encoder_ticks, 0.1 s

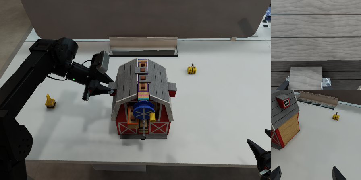R joints -40 39 35 -34 -61 -36, 240 -302 214, 84 44 -31, 46 -89 0, 60. L joints -8 124 120 -75 56 76, 428 104 206, -1 -84 -55, -100 0 2, 34. Camera -1 -1 701, 64 4 -77, 2 -100 -3
1593,2496,2444,1656,1351,1639,60,1960,3464,3417,1198,2683,2911,34

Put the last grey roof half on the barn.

1593,2496,2444,1656,1351,1639,60,1960,3463,3415,1202,2683,2910,0
